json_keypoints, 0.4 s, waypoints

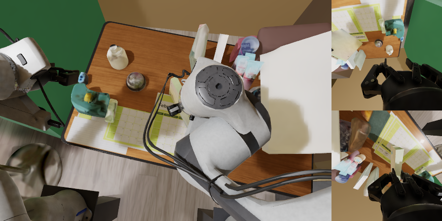R 365 -63 217, 26 7 -96, -51 85 -7, 21. L 389 283 304, 53 -10 -84, 19 98 0, 70. Camera 128 -28 856, 31 4 -95, 13 -99 0
{"right": {"points": [334.1, -71.8, 332.3, 375.6, -80.5, 218.1, 354.3, -45.2, 215.2]}, "left": {"points": [325.2, 295.3, 405.3, 396.9, 327.2, 304.0, 380.1, 238.9, 304.1]}}

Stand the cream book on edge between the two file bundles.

{"right": {"points": [364.2, -74.4, 331.9, 390.5, -89.5, 215.3, 389.0, -69.6, 214.2]}, "left": {"points": [326.0, 295.7, 404.3, 398.0, 328.1, 303.3, 381.3, 239.4, 303.2]}}
